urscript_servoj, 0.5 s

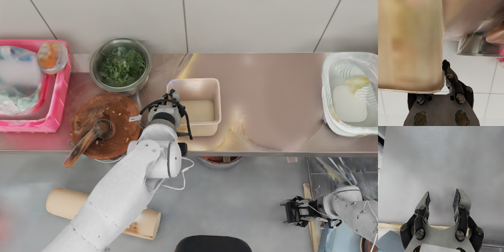R joints -134 37 90 -95 -55 -35 -41, 320 -291 44, -6 71 -70, 100 8 0, 59. L joints 95 77 -127 -91 100 -35 24, 545 98 538, 84 -4 -54, 0 100 -6, 4. Camera 144 0 1324, 38 5 -92, 3 -100 -5
servoj([-2.3301, 0.6446, 1.5638, -1.6505, -0.9681, -0.6169, -0.7183]) # right
rq_move(130) # right
servoj([1.6501, 1.3421, -2.2213, -1.5830, 1.7436, -0.6142, 0.4201]) # left
rq_move(247) # left

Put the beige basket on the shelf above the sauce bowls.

rq_move(131) # right
servoj([1.6536, 1.3406, -2.2234, -1.5994, 1.7364, -0.6138, 0.3970]) # left
rq_move(255) # left
